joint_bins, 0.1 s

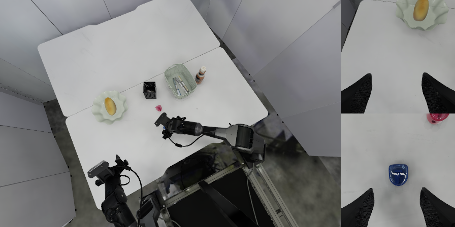R joints 50 125 -96 -5 55 24, 314 48 78, 18 10 -98, 48 -88 0, 59. L joints 13 56 -39 -5 35 6, 266 365 220, 64 11 -76, 18 -98 1, 63. Camera 204 111 924, 21 -12 -97, -43 -90 2

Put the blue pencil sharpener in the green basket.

128 128 129 127 128 129 158 127 128 128 129 128 126 164
